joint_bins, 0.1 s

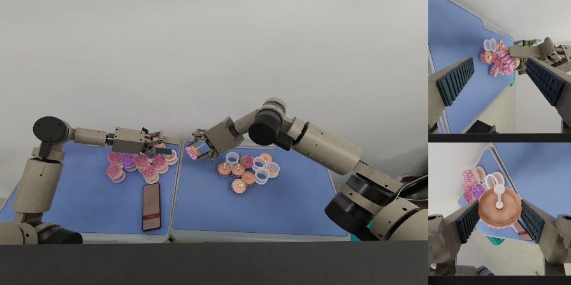R joints 155 -110 29 51 61 -60 -84, 473 59 152, 14 66 -74, -55 -57 -61, 49. L joints -108 -97 103 -99 -52 84 -27, 476 131 167, 16 -88 -45, -8 -46 88, 65. Base. Head 0 53. Camera 78 0 721, 60 -1 -80, -1 -100 0

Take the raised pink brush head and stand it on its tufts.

129 127 124 127 128 129 118 117 129 129 133 122 136 131 124 219 128 128 128 128 128
